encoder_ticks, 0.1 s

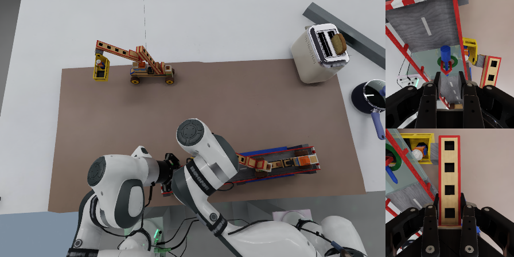R joints -82 -37 114 -81 25 86 -37, 390 62 193, -7 -23 -97, 95 -31 1, 32. L joints -8 -39 -12 -149 -42 110 -82, 318 181 212, -5 -53 -84, 99 -11 2, 29. Camera 324 140 934, 23 -2 -97, -5 -100 1
1113,1629,3343,1128,2331,3029,1622,32,1962,1602,1912,348,1568,3300,1119,29

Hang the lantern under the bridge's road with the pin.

1113,1629,3343,1128,2331,3029,1622,0,1971,1583,1911,354,1594,3274,1088,29
